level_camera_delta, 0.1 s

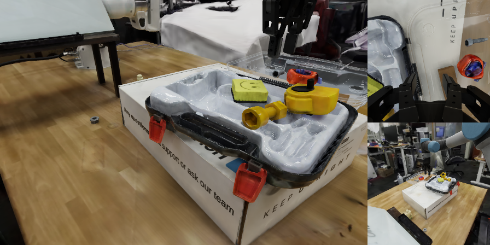R 191 112 477, 0 100 -1, 80 1 61, 43. Camera 331, 0 51 86, 100 1 0

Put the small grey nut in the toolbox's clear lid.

R499495502500500499499
